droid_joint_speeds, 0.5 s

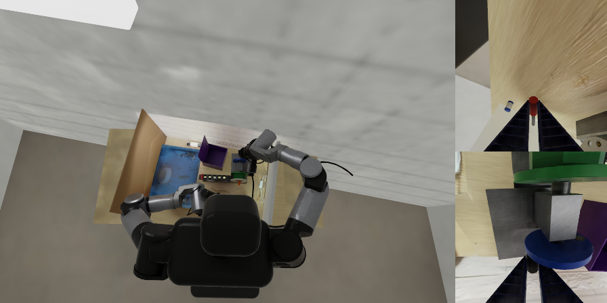R joints 94 -172 -86 -81 85 -51 -37, 433 -112 90, 0 17 -99, 2 99 17, 17. L joints -33 40 -65 -123 47 65 -101, 165 -25 54, -9 -44 -89, 91 32 -25, 13. Camera 66 -12 1362, 30 0 -95, 2 -100 1

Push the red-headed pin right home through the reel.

[0.00, 0.00, 0.00, 0.00, 0.00, 0.00, 0.00, 1.00, 0.31, 0.00, 0.20, -0.01, -0.11, -0.17, -0.43, 1.00]
